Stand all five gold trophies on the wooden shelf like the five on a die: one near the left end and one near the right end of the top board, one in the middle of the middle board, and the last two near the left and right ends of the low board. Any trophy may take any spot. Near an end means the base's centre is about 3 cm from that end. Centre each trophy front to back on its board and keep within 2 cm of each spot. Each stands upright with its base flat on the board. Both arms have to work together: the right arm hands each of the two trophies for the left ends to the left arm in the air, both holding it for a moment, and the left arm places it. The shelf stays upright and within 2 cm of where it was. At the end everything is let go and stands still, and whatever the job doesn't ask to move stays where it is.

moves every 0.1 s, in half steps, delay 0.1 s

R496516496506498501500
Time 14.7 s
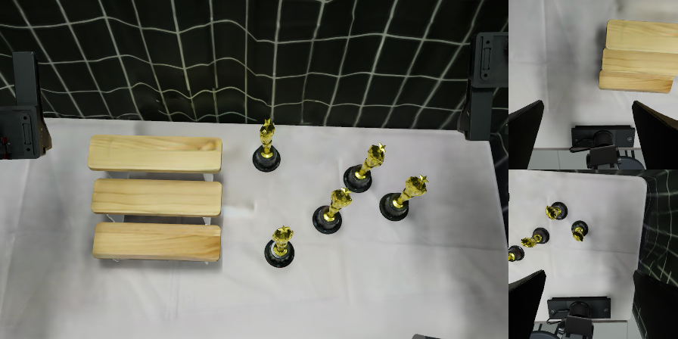C570 R571628313500586550600500500087 L433629309500588548600499502087

R495534491514494499500
R490544483522492500500
R485542474528488501500
R485544474530486503495
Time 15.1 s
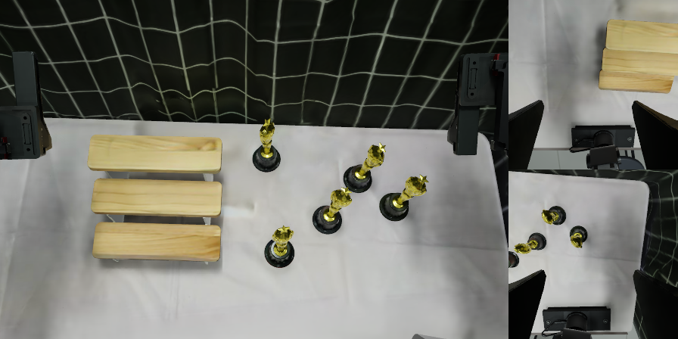C570 R571636312500583555600499501087 L433629309500588548600499502087

R484548476528484505495
R482552478528484505492
R478552480528482505495
R476552479528482505492
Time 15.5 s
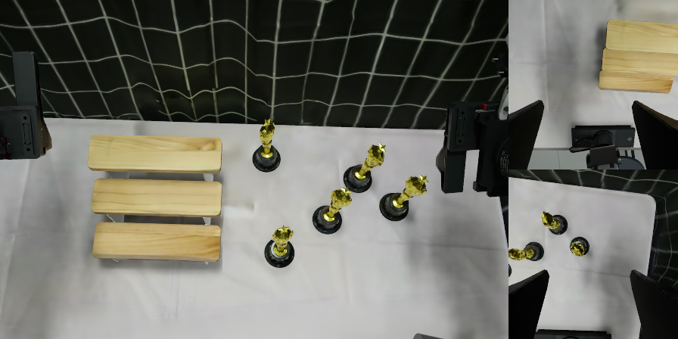C570 R569646309496574568600500507079 L433629309500588548600499502087

R478550482527480507494
R478546484525482507493
R477538486523484506500
R477530488519484506500
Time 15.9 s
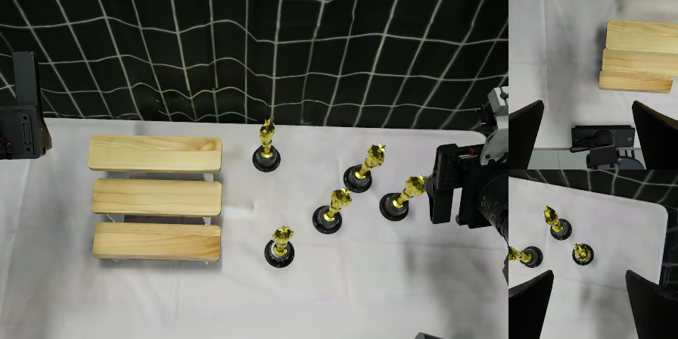C570 R567656305490564576599500513071 L433629309500588548600499502087

R484514494514488503500
R486510497514490503500
R488508499514492503500
R490510495512494503500
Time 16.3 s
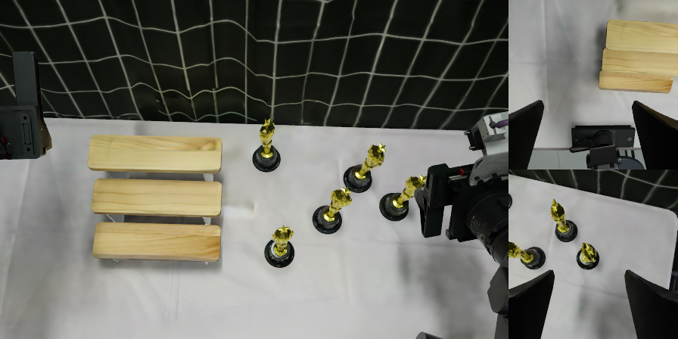C570 R565661304485558580598501517070 L433629309500588548600499502087

R490508497512494503500
R492506499512494501500
R490506497512492501500
R492506497512494501500
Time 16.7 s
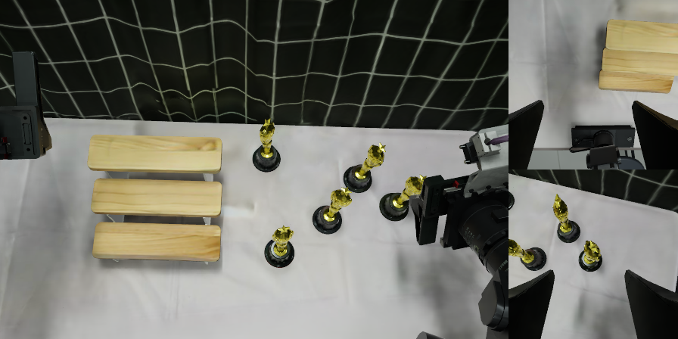C570 R564664303484555582598501519070 L433629309500588548600499502087

R494502499510494501500
R494496501508496501500
R496492504506496501500
R496490504506496501500
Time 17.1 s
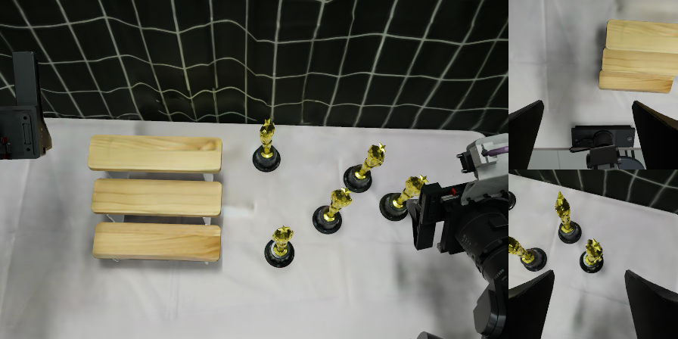C570 R564665302482553583598501520070 L433629309500588548600499502087

R496492504506496501500
R498492504506496501500
R498494502
hold
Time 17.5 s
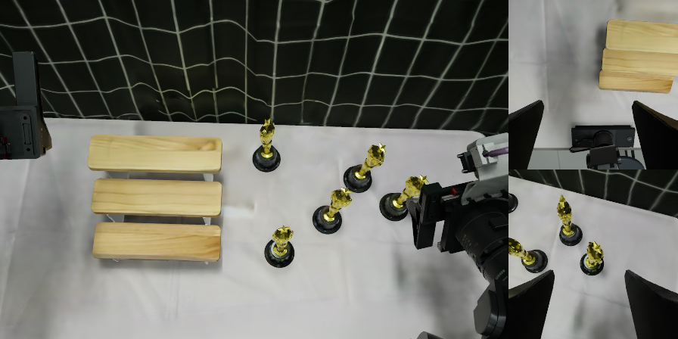C570 R563664303481551584598501521070 L433629309500588548600499502087

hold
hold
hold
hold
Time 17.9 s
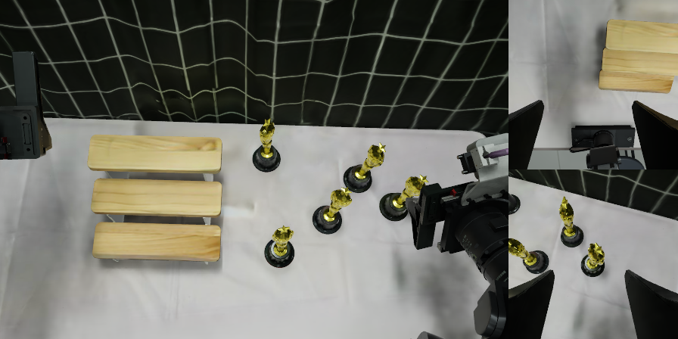C570 R563664303480550584597501522070 L433629309500588548600499502087

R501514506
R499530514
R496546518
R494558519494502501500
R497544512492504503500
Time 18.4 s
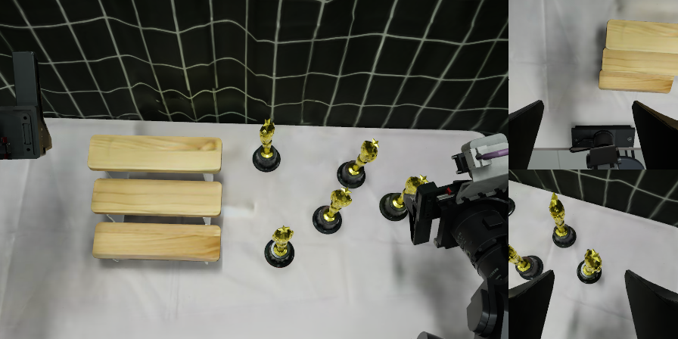C570 R563668306480547586597498524070 L433629309500588548600499502087

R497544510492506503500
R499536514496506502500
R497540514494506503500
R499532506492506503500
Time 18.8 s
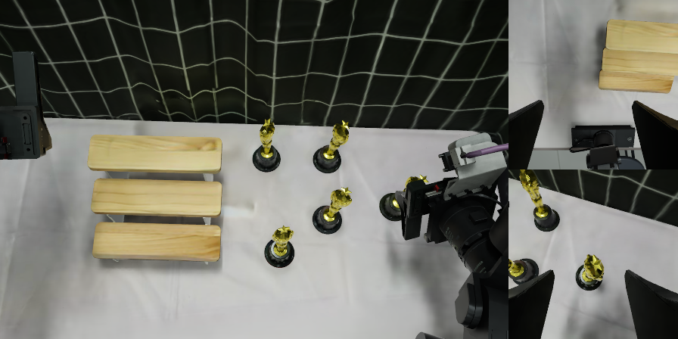C570 R562674309480548586597498524070 L433629309500588548600499502087

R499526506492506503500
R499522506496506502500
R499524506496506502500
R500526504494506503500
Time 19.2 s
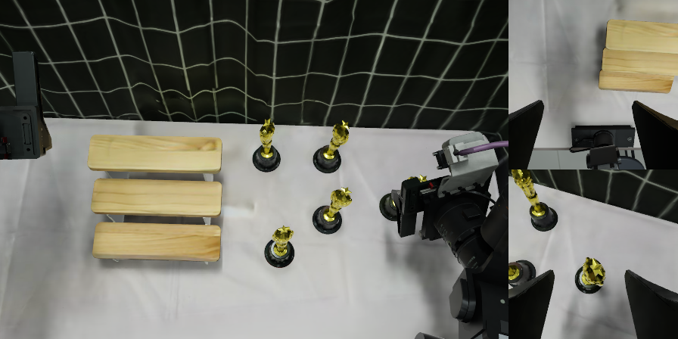C570 R562677310480548585597499524070 L433629309500588548600499502087

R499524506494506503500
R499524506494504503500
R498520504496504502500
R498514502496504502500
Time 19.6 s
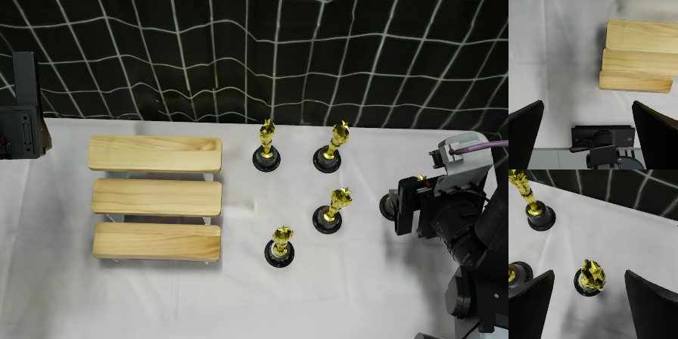C570 R562680311480549585597499523070 L433629309500588548600499502087

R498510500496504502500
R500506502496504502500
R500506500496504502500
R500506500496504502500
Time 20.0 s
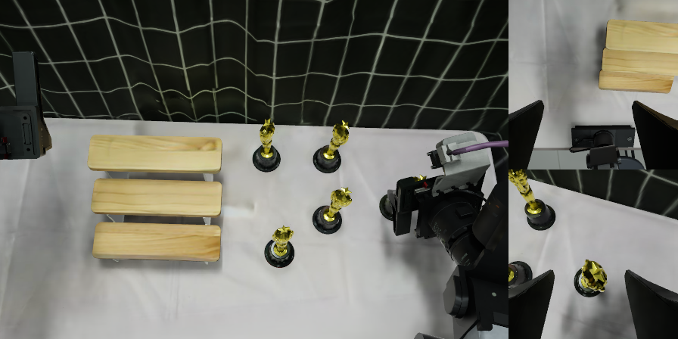C570 R562681311480549585597500523070 L433629309500588548600499502087

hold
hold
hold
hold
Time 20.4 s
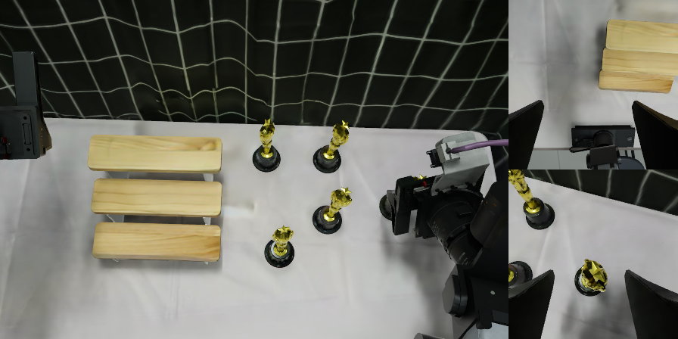C570 R562682311481550584598500522070 L433629309500588548600499502087

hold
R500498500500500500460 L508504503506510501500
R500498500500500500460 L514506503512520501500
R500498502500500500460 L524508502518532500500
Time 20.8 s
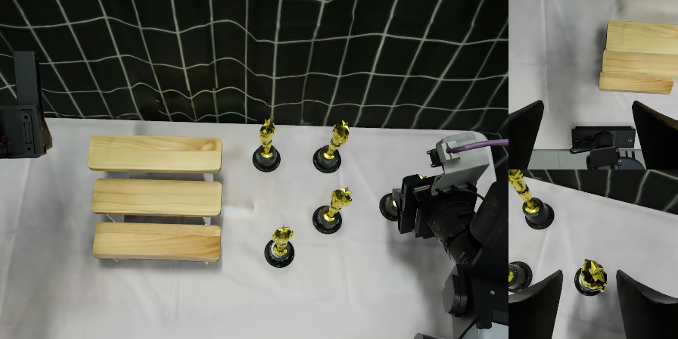C570 R562682311481551584598500521041 L433631310500588548600499501087

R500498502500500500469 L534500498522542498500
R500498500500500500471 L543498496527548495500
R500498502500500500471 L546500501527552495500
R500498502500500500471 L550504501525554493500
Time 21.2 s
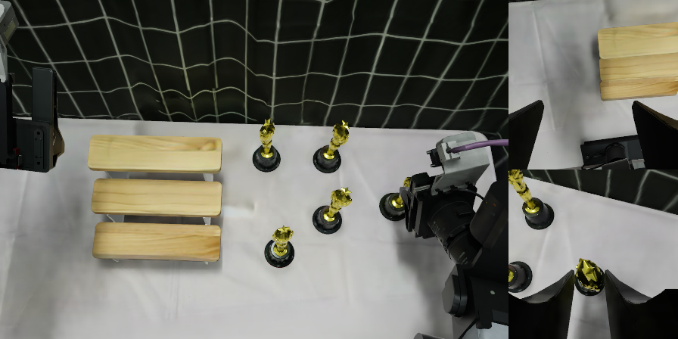C570 R562682311481551584598500521029 L437634311509583555599500484087

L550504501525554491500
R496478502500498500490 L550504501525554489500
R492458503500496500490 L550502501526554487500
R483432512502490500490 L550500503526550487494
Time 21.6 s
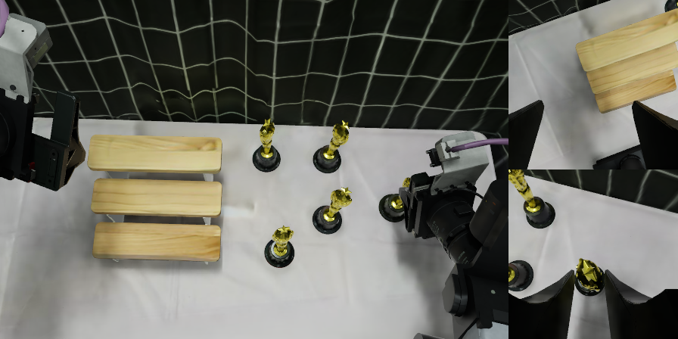C570 R561681311481552583598501522029 L443637312526577559592499461087

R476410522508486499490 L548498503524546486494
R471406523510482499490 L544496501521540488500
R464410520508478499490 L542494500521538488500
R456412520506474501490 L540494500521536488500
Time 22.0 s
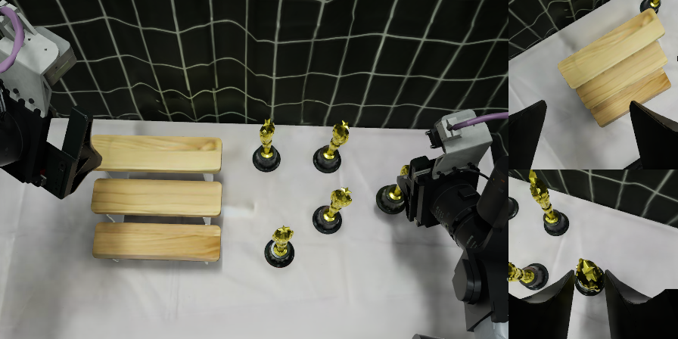C570 R558671313476553581596502528029 L448640314542571557582497444081

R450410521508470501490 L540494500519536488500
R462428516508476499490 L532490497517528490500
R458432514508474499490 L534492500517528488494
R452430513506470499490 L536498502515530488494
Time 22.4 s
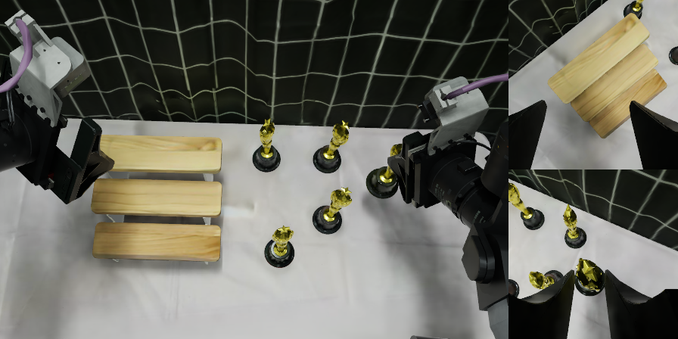C570 R551660316466553578592503538029 L452641314552566554574497433080

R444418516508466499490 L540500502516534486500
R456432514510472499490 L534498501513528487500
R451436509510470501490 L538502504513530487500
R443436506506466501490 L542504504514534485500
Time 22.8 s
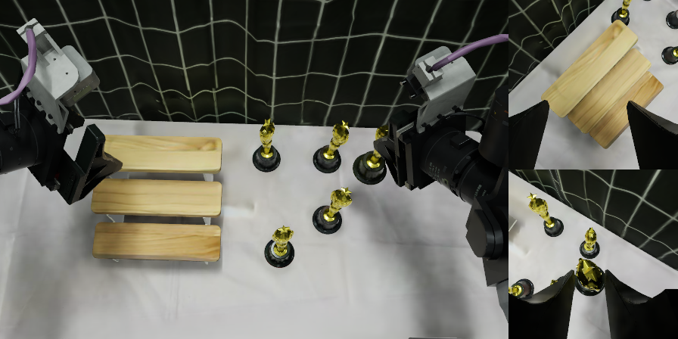C570 R544650318456553573587503550029 L456643314561561551566497425076

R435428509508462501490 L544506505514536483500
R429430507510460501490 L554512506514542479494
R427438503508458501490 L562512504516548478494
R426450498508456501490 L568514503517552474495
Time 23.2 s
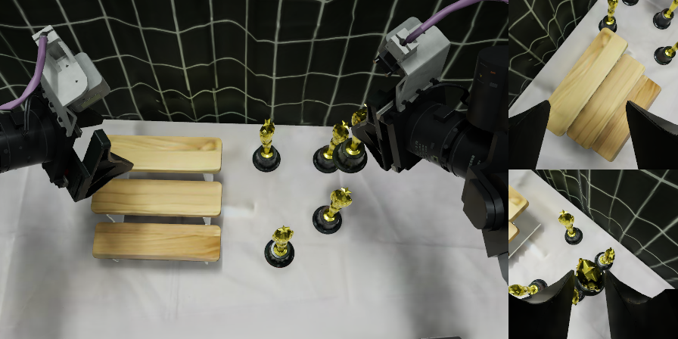C570 R534642320445553564577504564029 L460646316571556543554496416073

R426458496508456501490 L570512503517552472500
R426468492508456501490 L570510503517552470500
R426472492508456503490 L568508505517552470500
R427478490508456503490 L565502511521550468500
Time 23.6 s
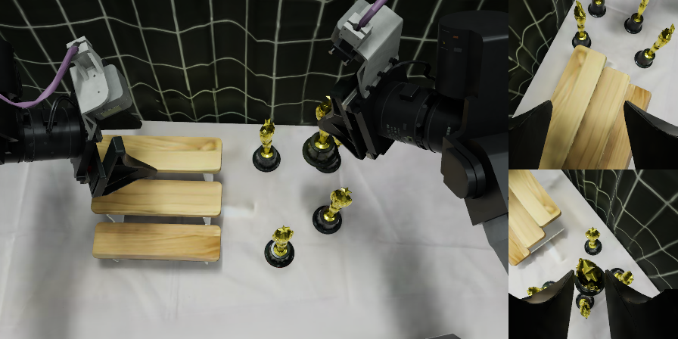C570 R523638320433554551562504578029 L469653316585548523531490405070

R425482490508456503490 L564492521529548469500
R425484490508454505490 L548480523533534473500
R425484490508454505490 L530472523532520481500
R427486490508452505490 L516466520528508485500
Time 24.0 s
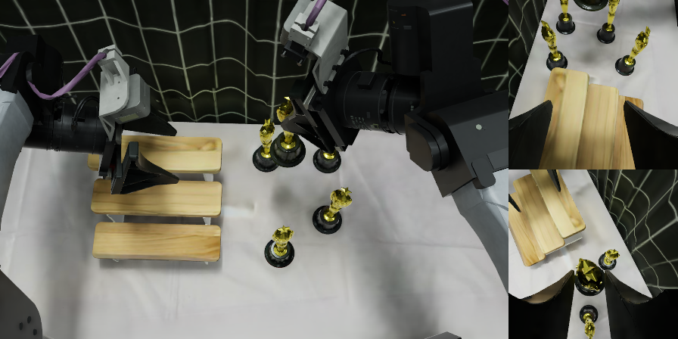C570 R511637320424553536545504589029 L477657316592538504509488401070

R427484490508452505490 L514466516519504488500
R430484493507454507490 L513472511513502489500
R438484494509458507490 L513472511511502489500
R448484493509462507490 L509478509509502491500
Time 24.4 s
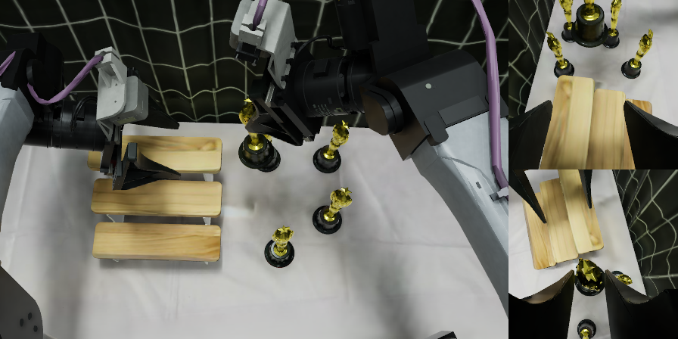C570 R500638320418554519525505597029 L477655317594535504506495400070

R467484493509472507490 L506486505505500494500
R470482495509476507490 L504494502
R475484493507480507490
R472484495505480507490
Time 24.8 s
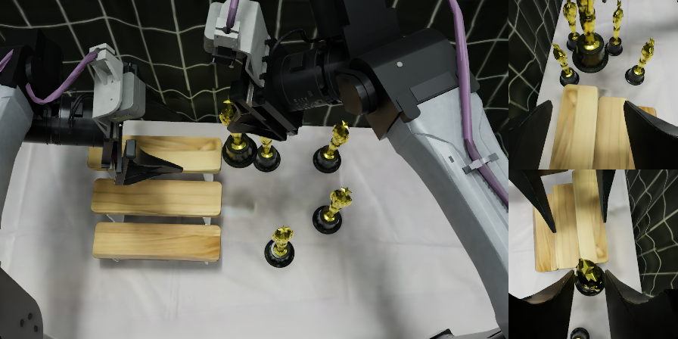C570 R494638320416553510514504599029 L478653318595532505506499400070

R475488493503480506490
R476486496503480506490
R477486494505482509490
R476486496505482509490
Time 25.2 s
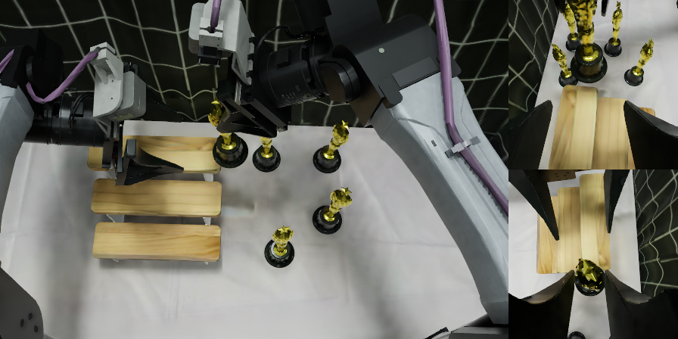C570 R491638320416554504507504600029 L479653318595532505506498400070

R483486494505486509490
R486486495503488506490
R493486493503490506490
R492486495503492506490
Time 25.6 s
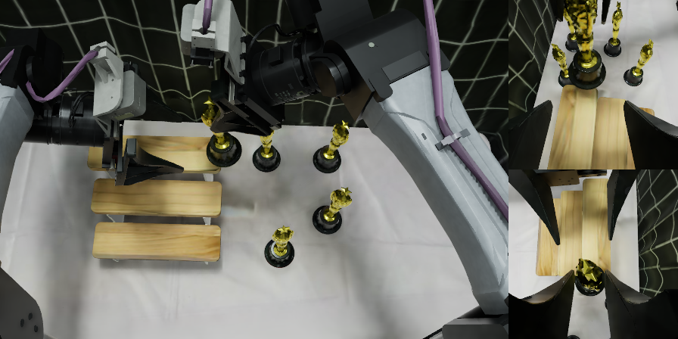C570 R489638320415553501504504600029 L479653318595532505506497400070

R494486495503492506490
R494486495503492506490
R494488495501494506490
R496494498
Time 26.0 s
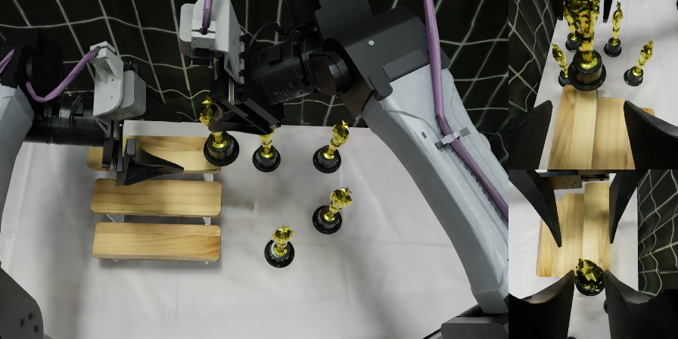C570 R489637319414552500501502600029 L479653318595532505506497400070

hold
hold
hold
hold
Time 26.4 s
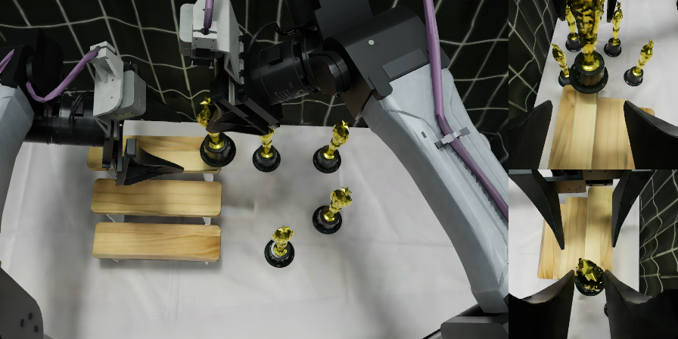C570 R488637319414550498500503600029 L479653318595532505506497400070

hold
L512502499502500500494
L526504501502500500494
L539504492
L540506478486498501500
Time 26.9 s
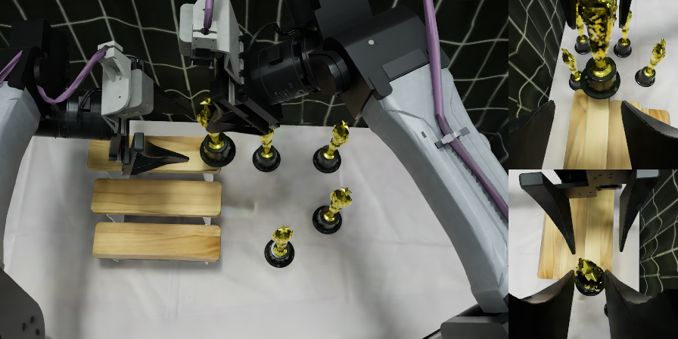C570 R488637319414550498500503600029 L481653321595532506505505400065

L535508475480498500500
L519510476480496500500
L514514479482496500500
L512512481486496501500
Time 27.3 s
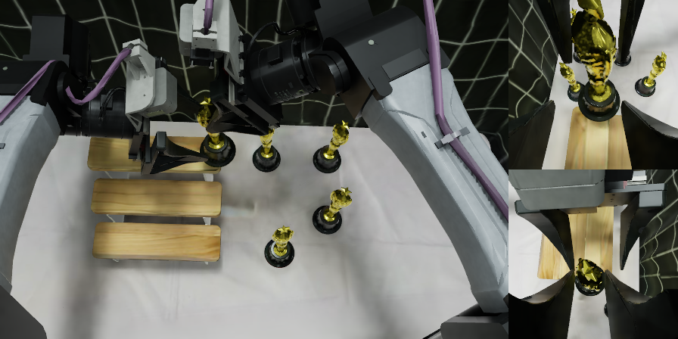C570 R488637319414550498500503600029 L487653321595532506505504400064

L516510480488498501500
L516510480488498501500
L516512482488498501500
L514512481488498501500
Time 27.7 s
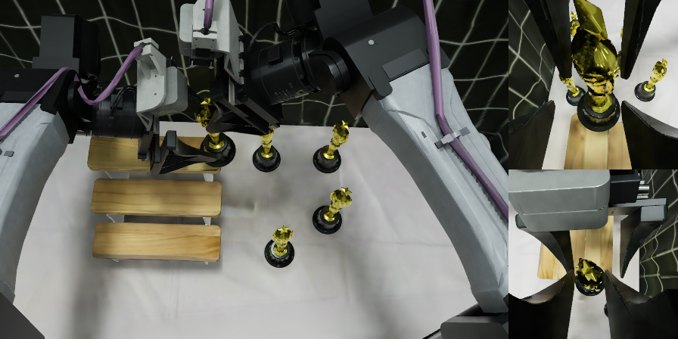C570 R488637319414550498500503600029 L490653321595532506505503400064

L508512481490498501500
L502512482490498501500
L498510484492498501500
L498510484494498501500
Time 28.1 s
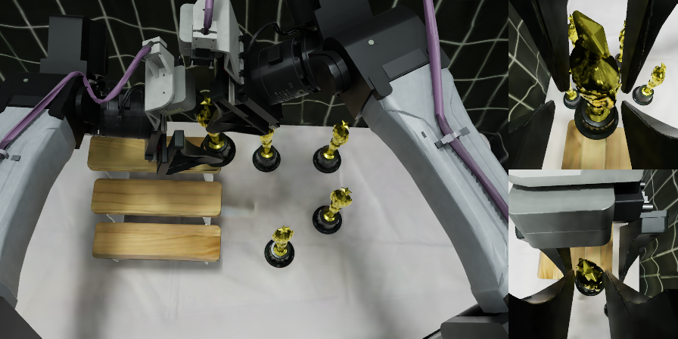C570 R488637319414550498500503600029 L491653321595531505505501400064

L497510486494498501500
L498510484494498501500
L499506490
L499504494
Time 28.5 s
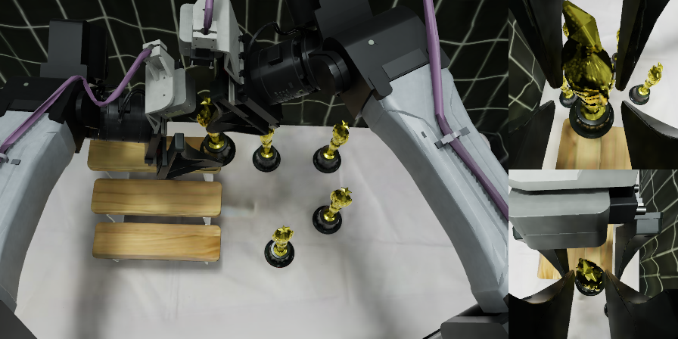C570 R488637319414550498500503600029 L491654319595532505506499400064

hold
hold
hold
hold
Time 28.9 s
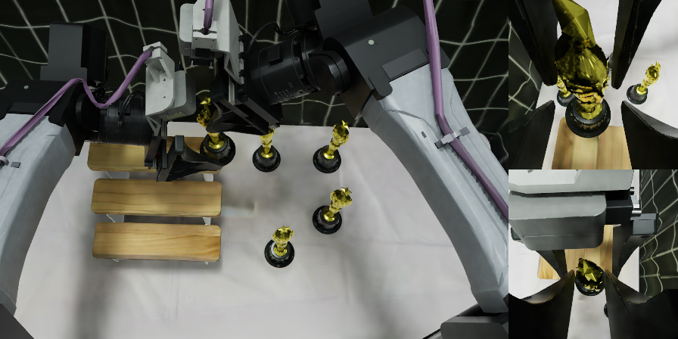C570 R488637319414550498500503600029 L491654319595532505506498400064

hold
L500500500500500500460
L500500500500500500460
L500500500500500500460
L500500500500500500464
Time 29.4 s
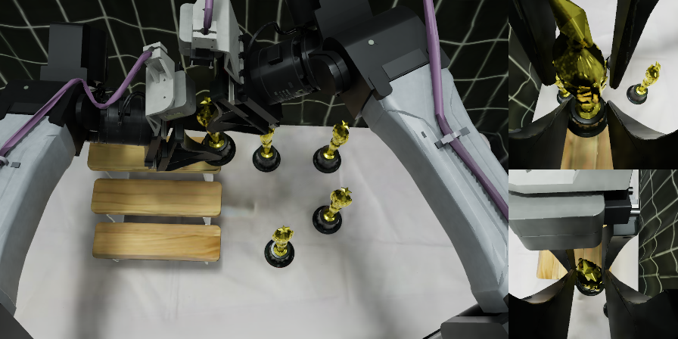C570 R488637319414550499500502600029 L491654319595532505506498400036

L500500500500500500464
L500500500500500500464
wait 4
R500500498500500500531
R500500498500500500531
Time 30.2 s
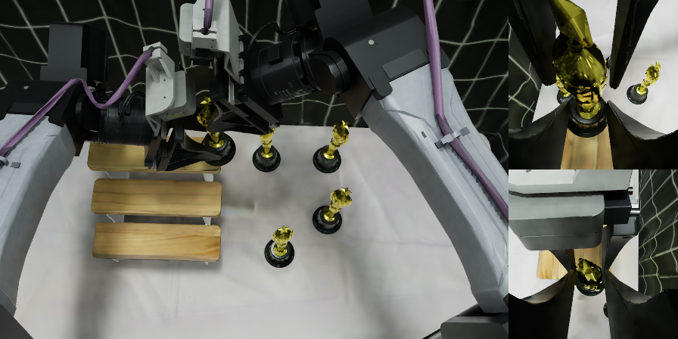C570 R488637319414550499500502600030 L491654319594532505506498400036

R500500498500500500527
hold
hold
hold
